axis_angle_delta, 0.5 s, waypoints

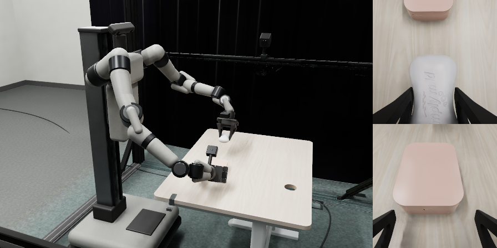R 492 -148 34, -1 88 -47, 100 2 1, 88. L 470 128 88, 0 -57 -82, -100 0 1, 46. Camera 817 -1391 724, -32 88 -34, 94 34 0

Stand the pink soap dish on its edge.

right position: -0.9 4.9 -1.2; rotation: -0.07 0.76 0.65 1.1; gripper: 9.0
left position: 0.0 0.0 0.0; gripper: 3.5
